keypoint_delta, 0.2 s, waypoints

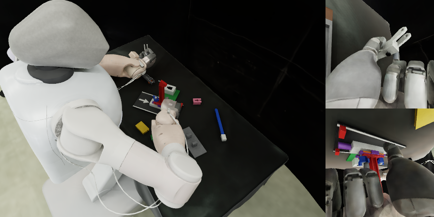R 1 883 666, -10 91 40, -56 28 -78, 58, tips -54 -63 201, -50 -133 201, -22 -78 97, -3 -80 91, 16 -85 80. L -109 876 1127, -18 1 98, 98 -3 18, 32, tips -44 77 196, -43 117 196, -25 78 97, -3 80 93, 15 86 83. Camera 950, -1 79 61, 100 1 0

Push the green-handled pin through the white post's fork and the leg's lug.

R500500500502499504497501497t500499500i500501500 L500500500484501497516499503t503506498i502495498m500500500
